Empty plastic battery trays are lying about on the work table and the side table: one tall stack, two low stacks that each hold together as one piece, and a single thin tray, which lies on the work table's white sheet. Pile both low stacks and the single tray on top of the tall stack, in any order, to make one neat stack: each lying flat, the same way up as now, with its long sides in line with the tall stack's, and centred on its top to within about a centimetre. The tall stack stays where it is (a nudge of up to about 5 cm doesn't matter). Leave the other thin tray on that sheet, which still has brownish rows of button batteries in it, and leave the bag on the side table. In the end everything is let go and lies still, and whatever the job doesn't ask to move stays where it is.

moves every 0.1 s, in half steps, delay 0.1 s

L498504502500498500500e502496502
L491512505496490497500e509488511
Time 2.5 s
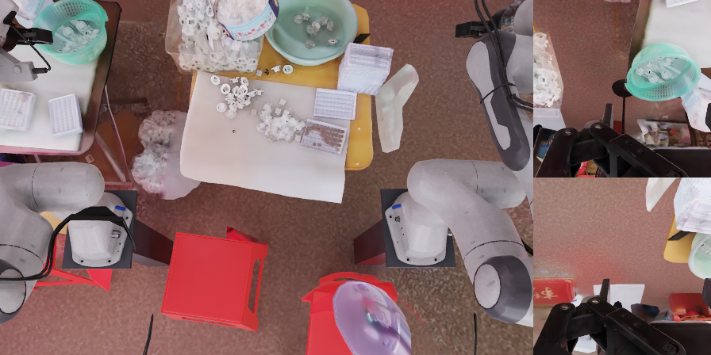C574 R628717398497588548400497499087e615672247 L364719396501588547400503498087e378672247

L478528511493478495500e519472527
L465546519489462490500e530456546
L450564527487448488500e539438568
L439582532484436488500e544426589
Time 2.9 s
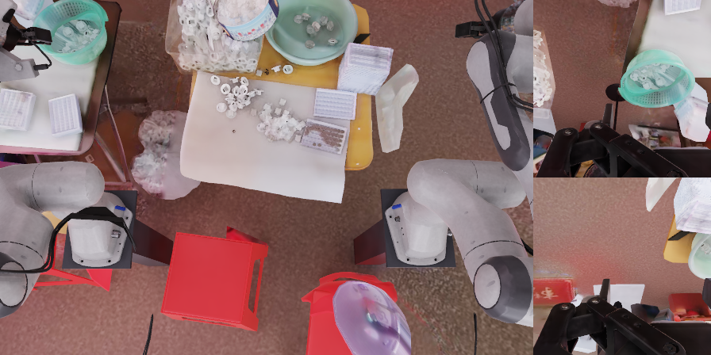C574 R628717398497588548400497499087e615672247 L361723396500590544401506487087e380669250

L431602533482426485500e543418611
L425618530480418483500e539414630
L420632523480412481500e530414647
L417644515481408479500e518420662
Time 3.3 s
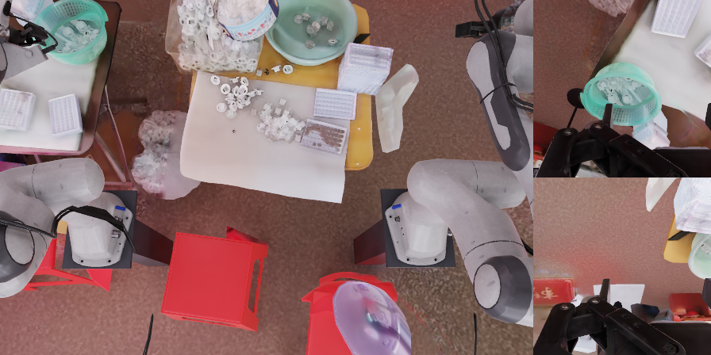C574 R628717398497588548400497499087e615672247 L350737399492594534412510453087e386659264

L419654505481404477500e503430670
L422660495481402477500e486440676
L429662486483402477500e470452676
L438662479483404479500e455466669
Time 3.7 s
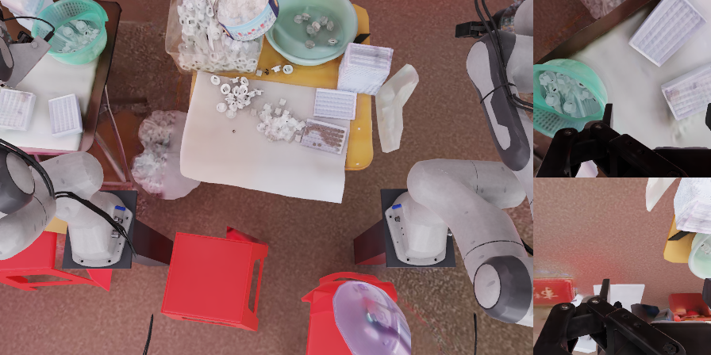C574 R628717398497588548400497499087e615672247 L338759398490598519444510418087e387650285

L449656473485408480500e444478660
L460646470486412482500e436490645
L470632470488420484500e432500628
L479616473492428487500e433506610
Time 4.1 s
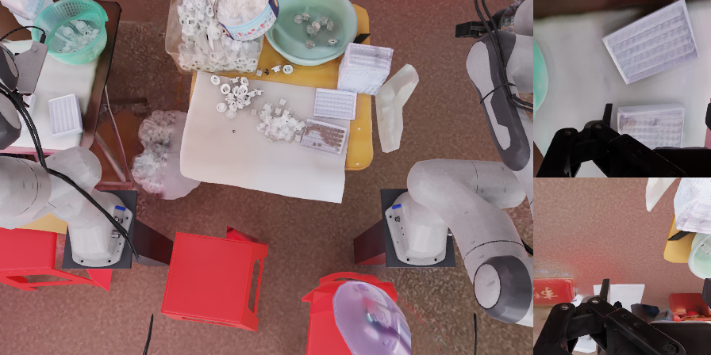C574 R628717398497588548400497499087e615672247 L330784390494600504492504400087e379646308

L487596480494440487500e438510588
L492572487495452489500e448512568
L494548497497466494500e463510547
L495524507500478498500e480506528
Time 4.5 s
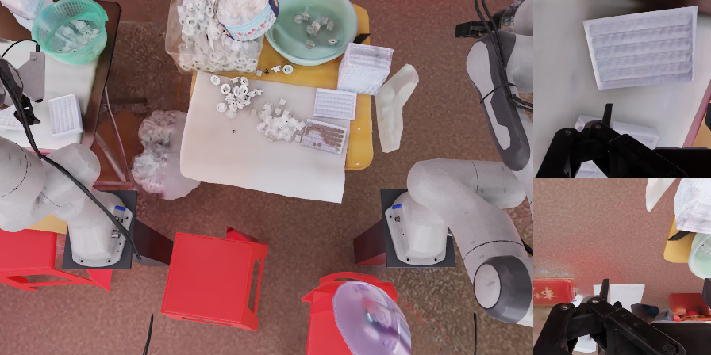C574 R628717398497588548400497499087e615672247 L328796386499600499515499401087e372647319

L496508514502488500500
L498498514504492501500
L498494512504494501500
L498494512504496501500
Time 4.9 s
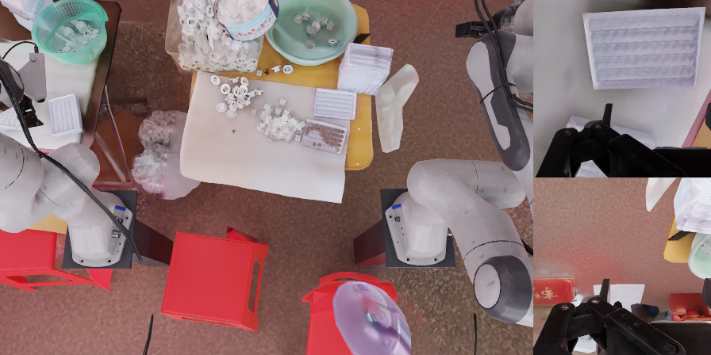C574 R628717398497588548400497499087e615672247 L328799385501600498521498402087e370648322

L499496510
L499496510
L499496510
L499496510
L499496510
L499496508
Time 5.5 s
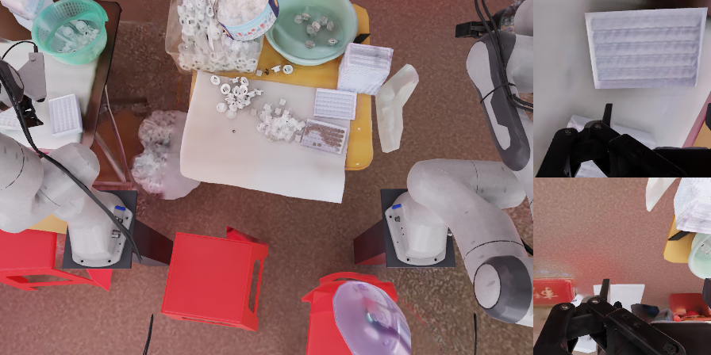C574 R628717398497588548400497499087e615672247 L328799386501600499521499402087e370648322

L499496506
L499498504
hold
hold
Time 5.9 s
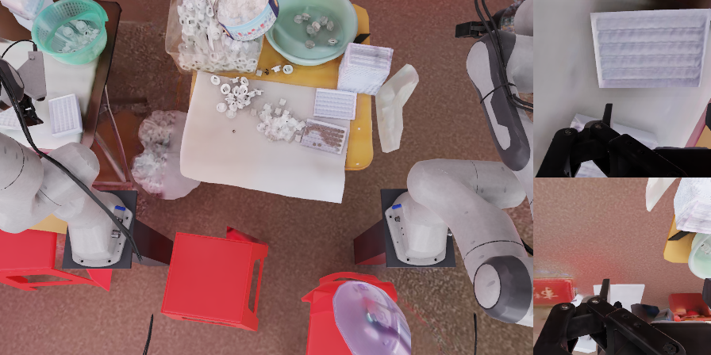C574 R628717398497588548400497499087e615672248 L328798387500600500522500402087e369648322

hold
R490508501496502499500 L494508499
R478516499490502501500 L488518498
R460528499484504500500 L478536497500498500493
R444538498478506501500 L470554496498498500493
R434542499473508502500 L472568496498500500494
R430542498469510502500 L476576497
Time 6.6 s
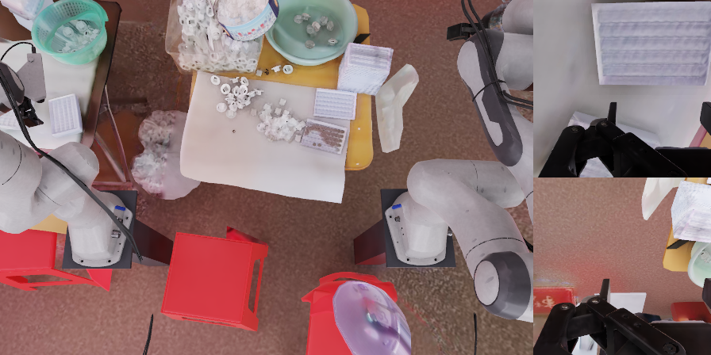C574 R623722397499591541400498501087e615669251 L325803387500600501524501403080e365649326

R432538499469510502500 L482572498
R431534501469510502500 L488566498
R431532503469508504500 L492556501
R429532502469508504500 L494548501
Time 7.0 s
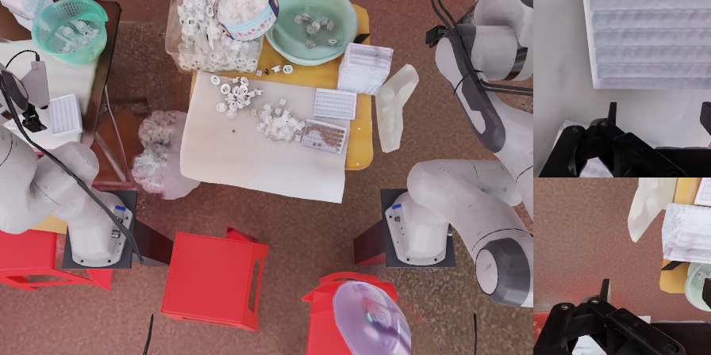C574 R615728397500595530400499505087e614664256 L324811386501600501524501403080e359653333

R429534502467510504500 L506534503
R427534502467510502500 L516524504
R429532502469510502500 L523514509498508502500
R433530503471510502500 L525508511498516502500
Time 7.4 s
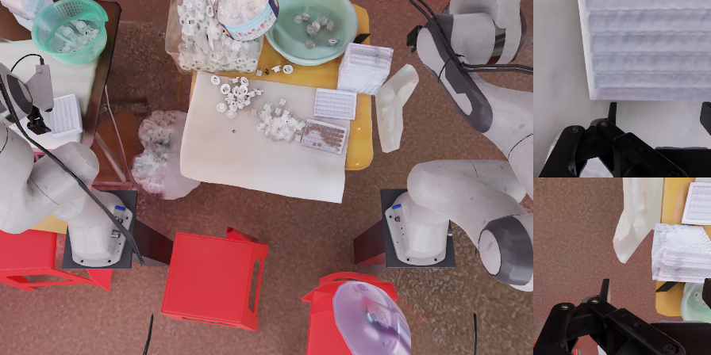C574 R606735396501599517400499509087e614658265 L325816387501600501524500403080e355655337

R439524502473508502500 L528504516498528502500
R445520501475508503500 L532502520498538502500
R453514502480506501500 L537502521498542502500
R462508501484506502500 L540504518498544502500
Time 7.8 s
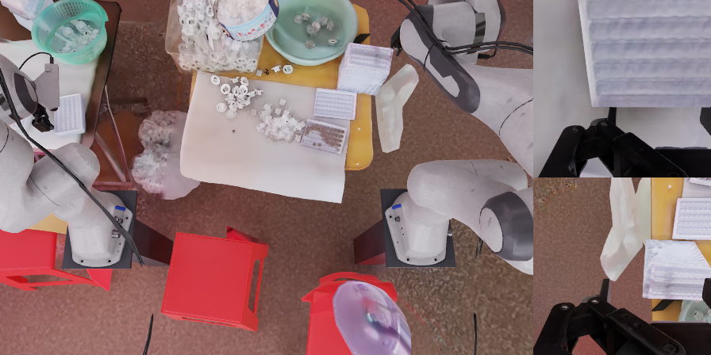C574 R598741397501600505401500512087e613653275 L330816390501600501511501401080e356656339

R472502500488504502500 L545504510498534502500
R478496497492504503500 L546504502498522502500
R484490496494504501500 L543504496498514502500
R486488496496504501500 L534504490498510502500
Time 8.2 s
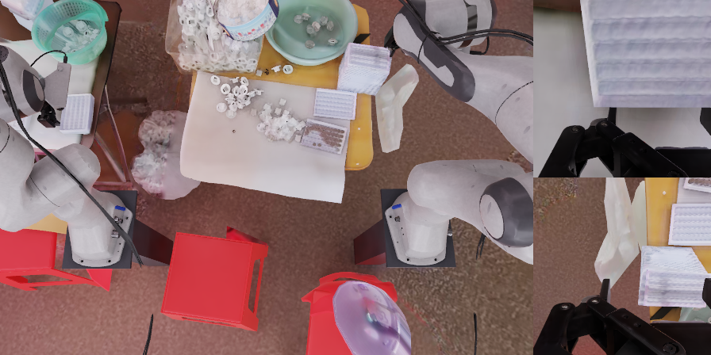C574 R596742397501600502401500513087e613651279 L336817393501600500499500400080e358656340

R486488496 L528502486500506502500
R487490494 L524500485
R487490494 L524500485
R489490494 L524498485
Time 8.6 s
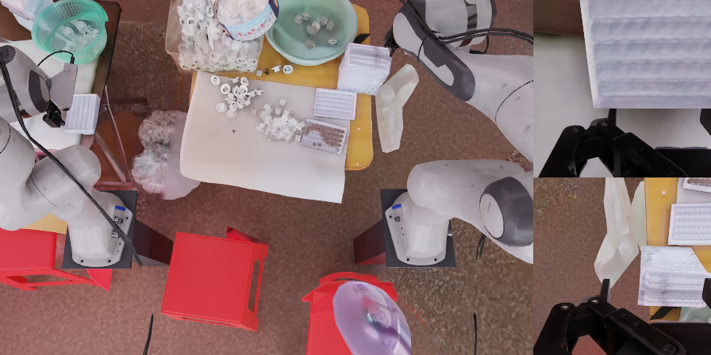C574 R596742397501600502401500514087e613651280 L339817393501600500497500400080e359656341

R489490494 L520498487
R489490494 L520496487
R489490494 L520496485
R489490494 L516496484
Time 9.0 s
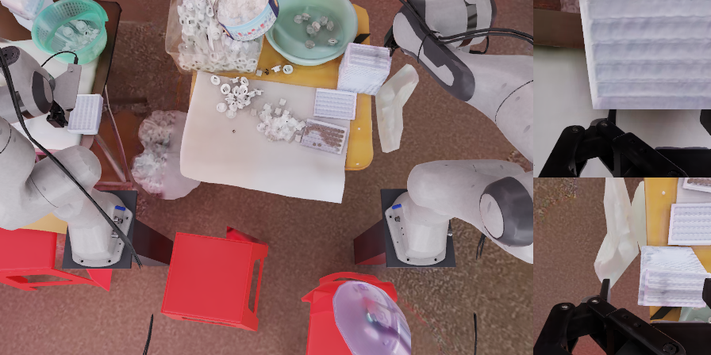C574 R596742397501600501401500514087e613651280 L342818393501600500497500400080e360656341

R488490496 L512494485
R492494499 L508494485
R496498499 L504494486
L504494486
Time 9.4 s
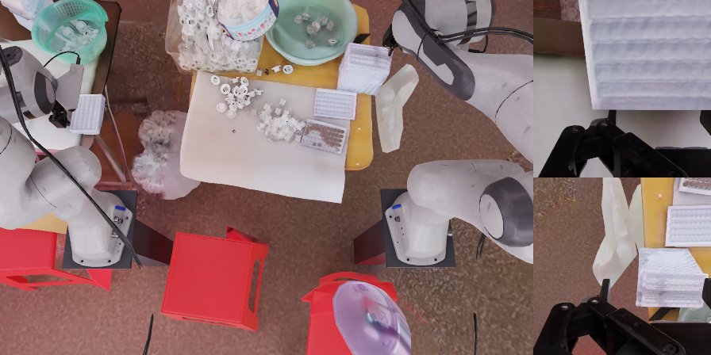C574 R594741397500600500401500515087e613651280 L343818393501600500497500400080e360656341

L504494486
L504494486
L504494486
L504492486
L501492490
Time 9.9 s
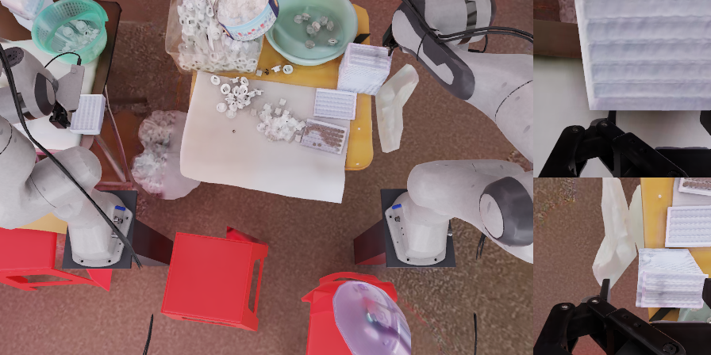C574 R594741397500600500401500515087e613651280 L344818392500600500496500400080e360656341

L499492494
L498492498
L498494498
L498496498
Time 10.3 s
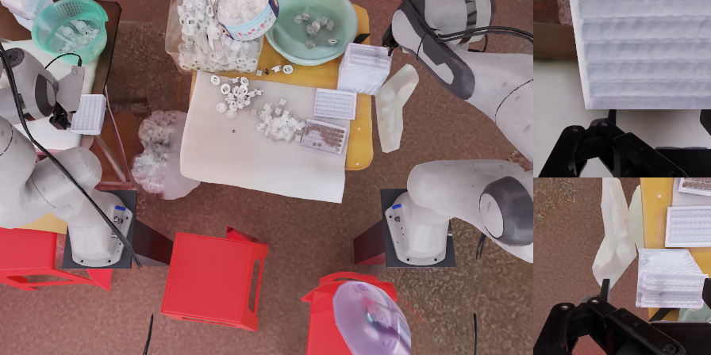C574 R594741397500600500401500515087e613651280 L344817391500600500496500400080e361655341

L498496498
L498496498
L498496500
L498496500
L498496500
L498496500
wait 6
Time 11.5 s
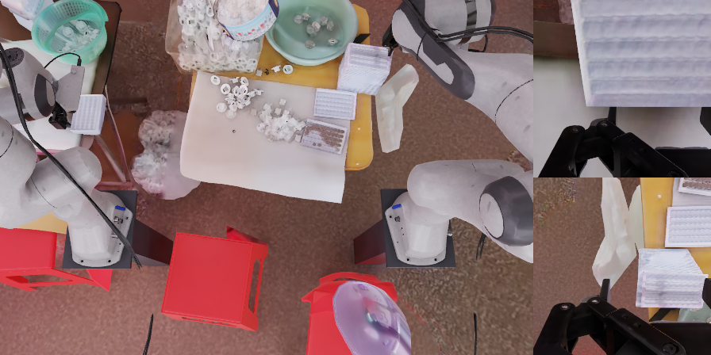C574 R594741397500600500401500515087e613651280 L344817391500600500496500400080e362654339

hold
R503494510 L498486498496504501500
R507488523 L498474498494508503500
R514476544500500500494 L494444497487518506500
R522468562498500500494 L492418497483524510500
R525474554 L492428501486520510500
R532474561 L500428502484528514500
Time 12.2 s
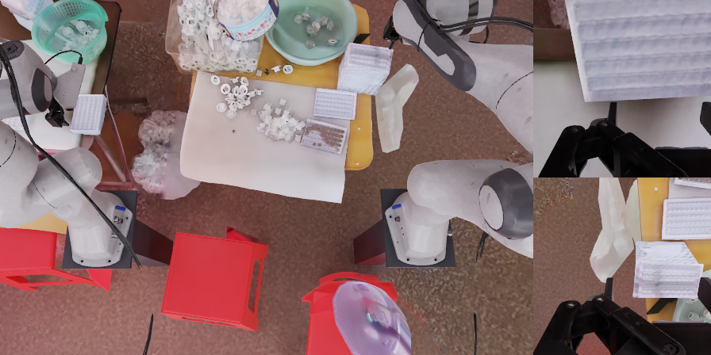C574 R594738401499600501401499516081e612650283 L343811391497600496490495401080e365652335

R535472567 L510438497479536517500
R539470570499498496494 L523452495473542521500
R539468570499498496494 L530460500472542525500
R538472562499496496494 L536470503472542526500
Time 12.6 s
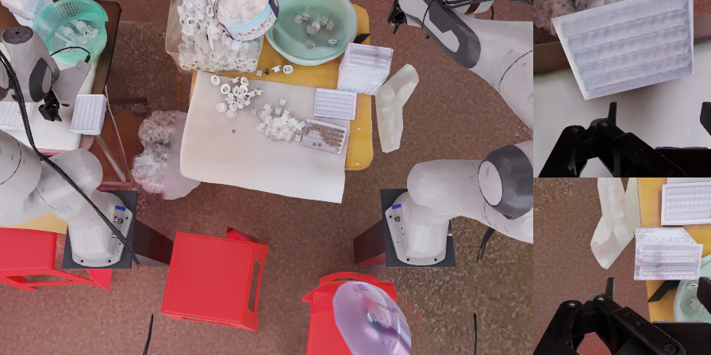C574 R596733410498600500402498518078e612648291 L345802389486598488473485405080e372649327

R535476555 L538476505472542526500
R532482545499496496500 L538478505472542526500
R529486536499496496500 L538480505472544526500
R527490524499494496500 L538482505472544526500
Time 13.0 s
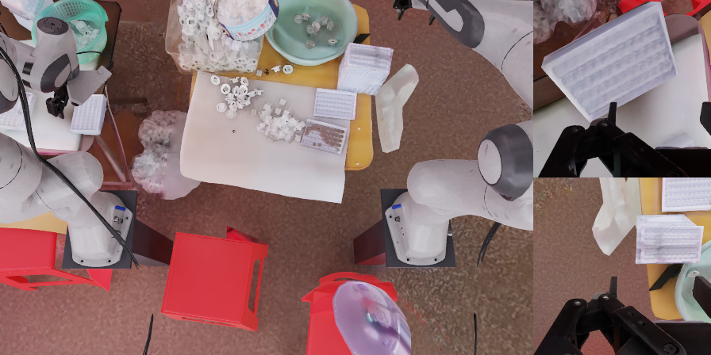C574 R598730417498600500402498518074e612647298 L351799388469593480456468416080e376648326

R524494515499494496500 L539484507470544526500
R523496509501494496500 L541490508470544526500
R524498505501494496500 L545496510470542526500
R524498503501494496500 L549504509472542526500
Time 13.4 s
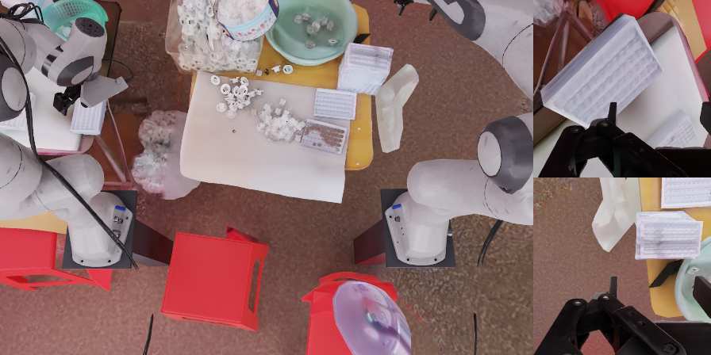C574 R598729419498600500402498518074e612646300 L355795387451585478445451433080e379648327

R524498503501494496500 L553510509474542529500
R524498503501494496500 L555514508476544529500
R522500503501494496500 L559518508476544529500
R522500503501494496500 L561522508476542529500
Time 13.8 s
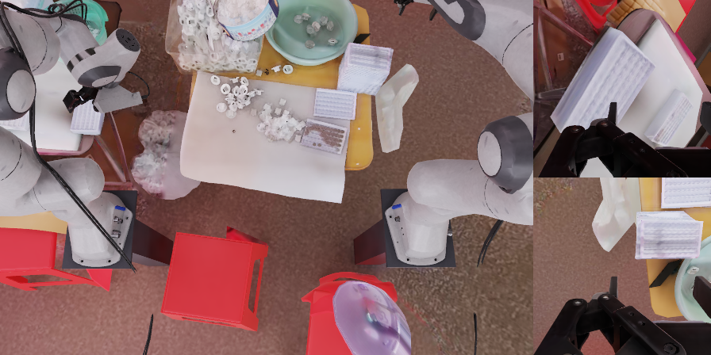C574 R599729419498600500402498518074e612646300 L362794386432572484441434454080e383650332

R520500503 L563526509478542531500
R516500502 L564530507478542531494
R516500502 L566534505478542531494
R512500502 L566538503476542531494
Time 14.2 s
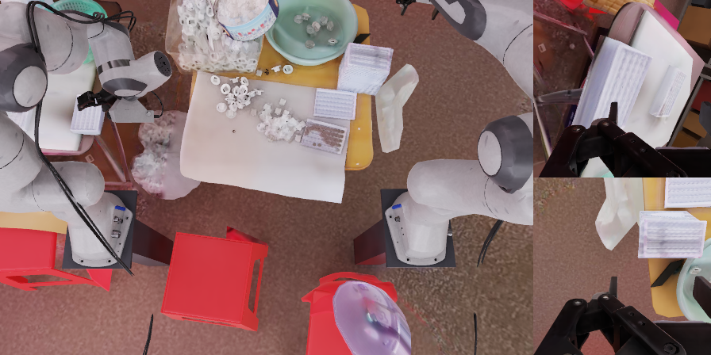C574 R600729419499600500401499517074e613646300 L368795386420559494445422470076e386653339

R508500501 L564542503476542531500
R504500501 L556548504478542531500
L550556503478542531500
L538568501480540532500
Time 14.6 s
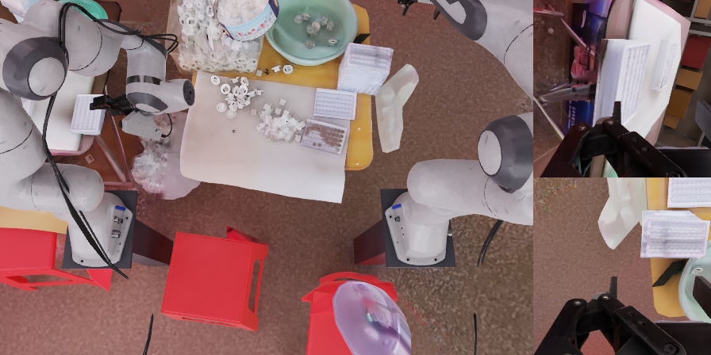C574 R601729419500600500401500516074e613646300 L375797387411543512456411490073e393660351

L528576502482538530500
L516580502484534528500
L506580501484532528500
L494574503485522522500
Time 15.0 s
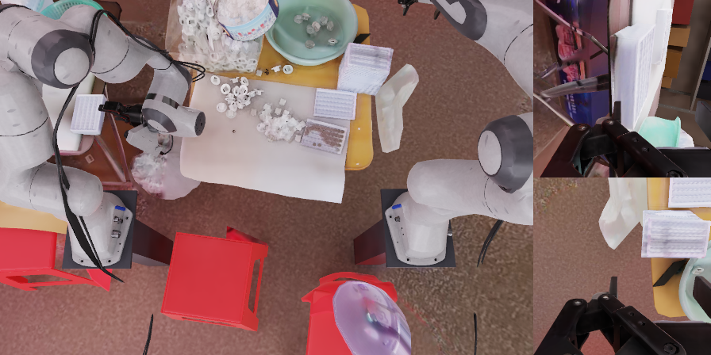C574 R601729419500600500401500516074e613646300 L376803388409532528467406501073e399669360

L485568504488516516500
L475556509490506511500
L468544510491502507500
L473536508492498503500
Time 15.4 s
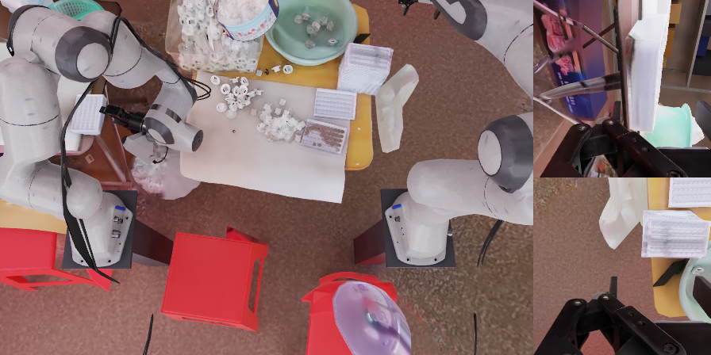C574 R601729419500600500401500516074e613646300 L373810390410526536475403506073e403677366

L477532505492496501500
L482532500492496501500
L484534498492496499500
L484536496490496499500
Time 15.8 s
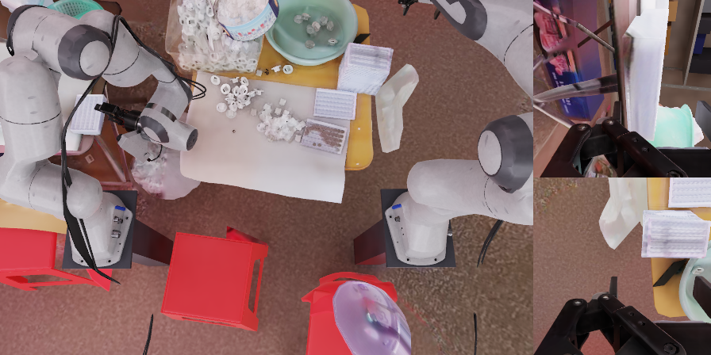C574 R601729419500600500401500516074e613646300 L369810392410524537477403506073e402678368

L491536493490496497500
L489536490490494497500
L489538490490494497500
L489538490490494497500
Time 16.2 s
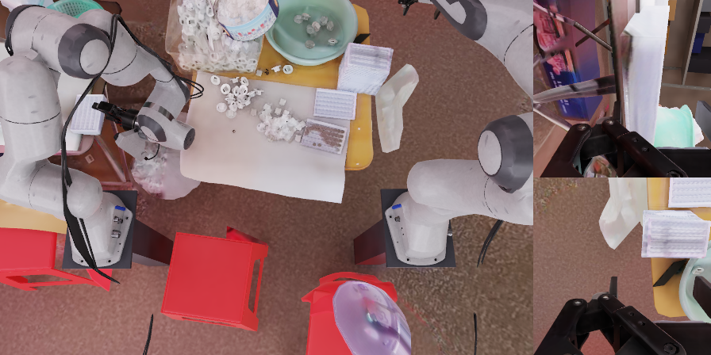C574 R601729419500600500401500516074e613646300 L367811394410523538478403506073e401678369

L493538489490494497500
L498538486488494496500
L502538486488496496500
L504538486489496494500
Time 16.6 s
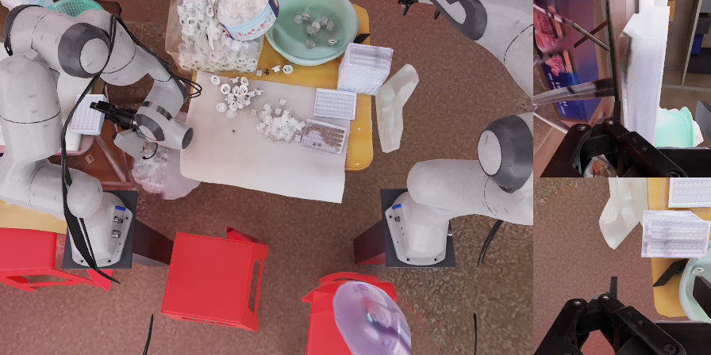C574 R601729419500600500401500516074e613646300 L365811394410522537478403505073e401679369

L504538486489496494500
L502536486489494494500
L502536484488494496500
L502536484488494496500
L502536484488494496500
L502536484488494496500
L502536484488494496500
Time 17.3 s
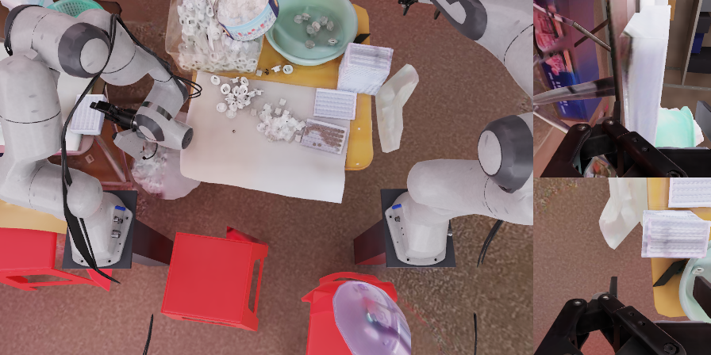C574 R601729419500600500401500516074e613646300 L365811394410523537478403506073e400679369

L502532486490496497500
L503524490492496497500
L505512497494498499500
L504504499
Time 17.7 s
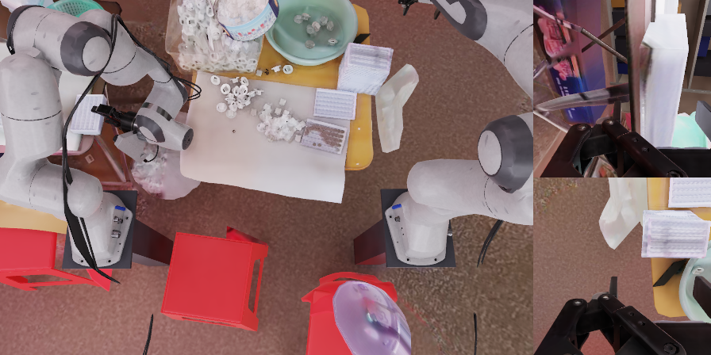C574 R601729419500600500401500516074e613646300 L365815392410525535476403508073e400681371

L506500501
L504498501
L504498501
L504498499
L504498499
L504498499
L504498499
L504498499
L504498499
L504498499498500500460
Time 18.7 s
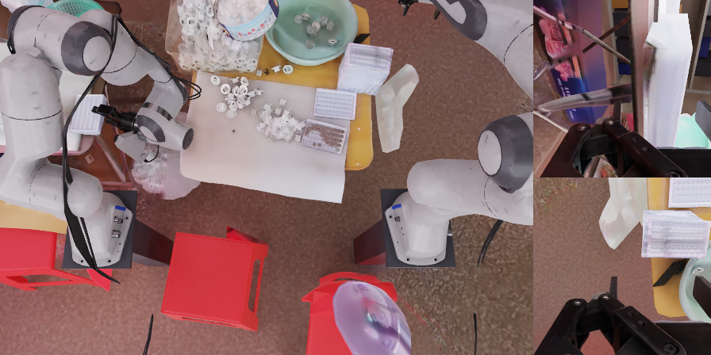C574 R601729419500600500401500516074e613646300 L365816392410525535476403509073e400682371

L504498499498498500460
L502498500500498500460
L500498500500498500460
L500498498500498500460
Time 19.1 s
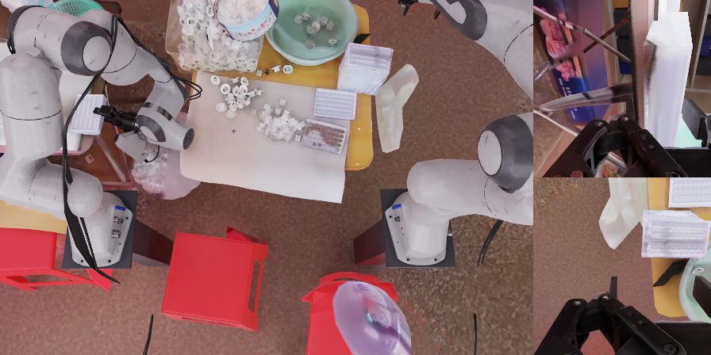C574 R601729419500600500401500516074e613646300 L365816393410526535476403509047e400682371

L500498498500498500460
L501502496498498498465
L501502496498498498465
L501502496498498498465
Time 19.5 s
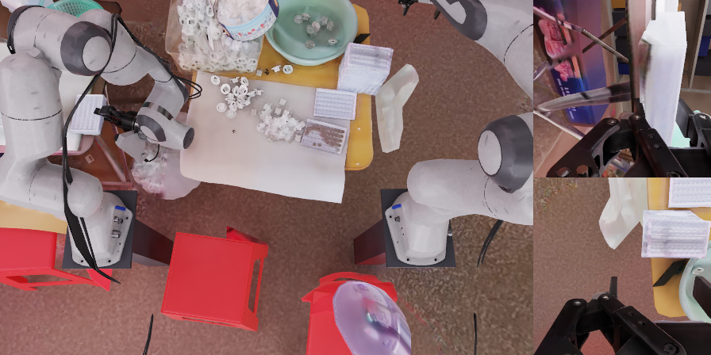C574 R601729419500600500401500516074e613646300 L365815393410525535477403509035e400681371

L501502496
L501502496
L501502496
L501502496
L501490496
L501476496
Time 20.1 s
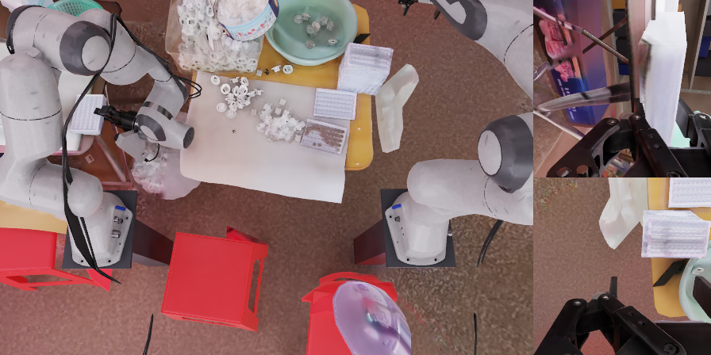C574 R601729419500600500401500516074e613646300 L365815393410525534476403509035e400681371

L501452496
L498428498
L494404499
L490386501504504503490
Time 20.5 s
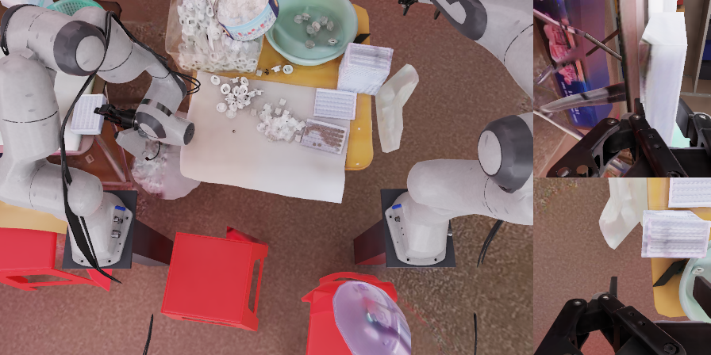C574 R601729419500600500401500516074e613646300 L366812392409528532474404511035e398677368

L488404500505504505490
L488428498505504505490
L490454497503504505490
L491472495503504505490
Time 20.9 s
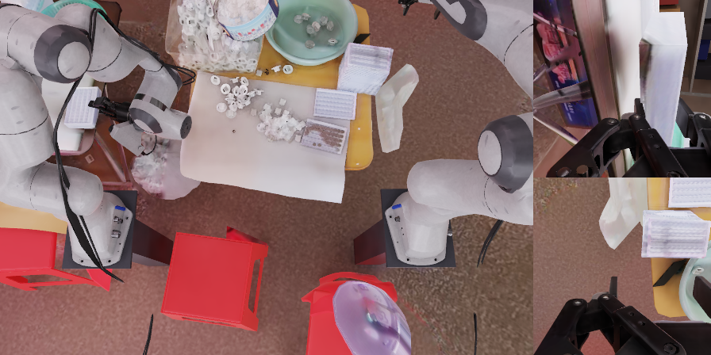C574 R601729419500600500401500516074e613646300 L366802393410528533474404510035e396669361

L493478495
L494480497
L494480499504504503490
L496480499504504503490
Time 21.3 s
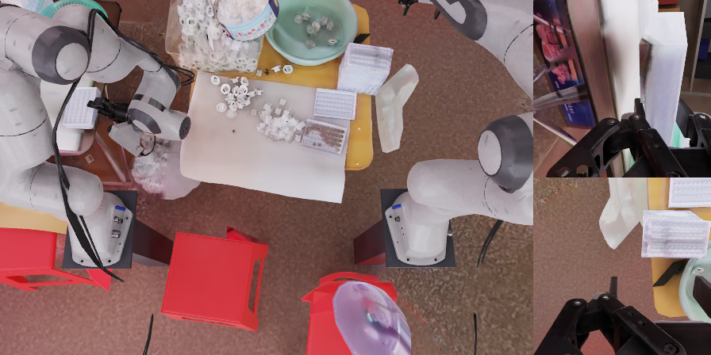C574 R601729419500600500401500516074e613646300 L365802392410528533474404511035e396668360

L496478501504504503490
L494476501505504505490
L494476503505504505490
L494476503505504505490
L494476503505504505490
L494476503505504505490
L494476503505504505490
L495476503505502505490
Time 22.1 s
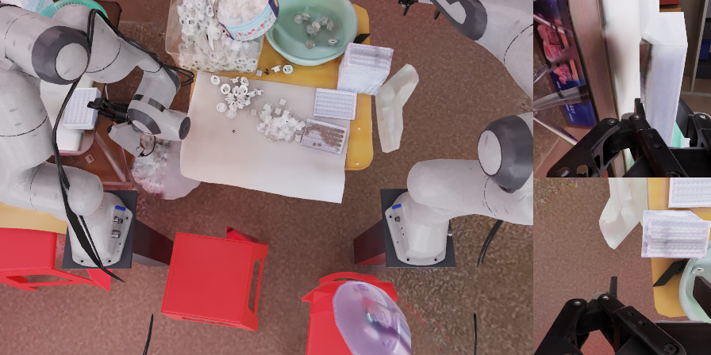C574 R601729419500600500401500516074e613646300 L365802392410528533474404511035e396667360

L497480504505502505490
L497484504503502505490
L500488502
L500490502
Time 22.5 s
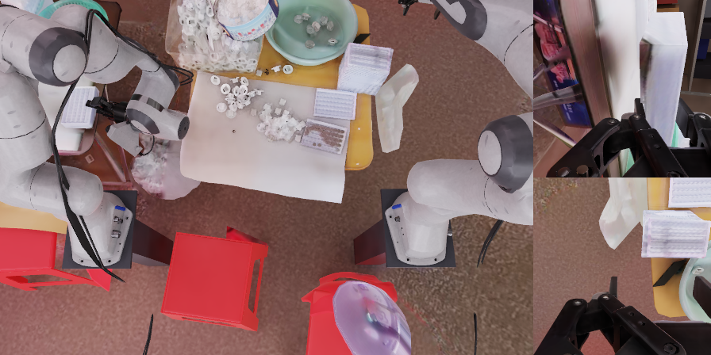C574 R601729419500600500401500516074e613646300 L365800392410528533474404510035e396666358

L500492502
L500492502
L517480506503510505490
L533466511504516503490
L560444518503528505490
L579424525503538505490
L601404530503548505490
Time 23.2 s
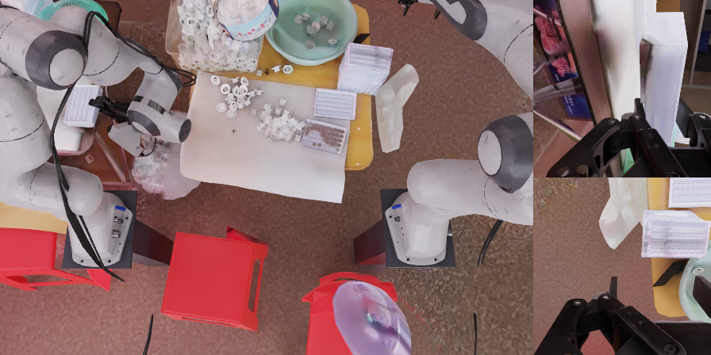C574 R601729419500600500401500516074e613646300 L369798393412528538474404512035e396664355

L613390532505556505490
L621382533505558505490
L623382533504560503490
L625386531502560500490
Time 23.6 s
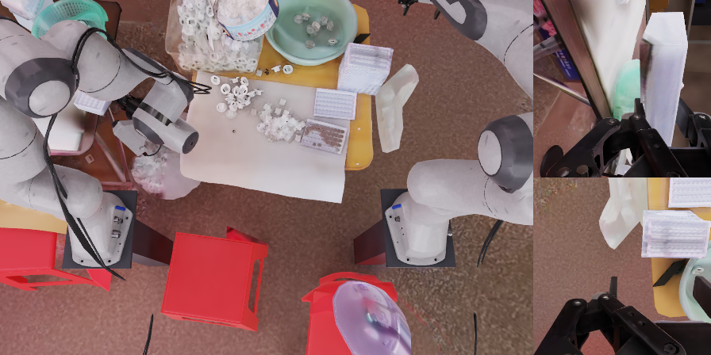C574 R601729419500600500401500516074e613646300 L385785397423526559479404516035e398655339

L627390529502560500490
L618404524504556501490
L609418517504550501490
L601432514504546501490
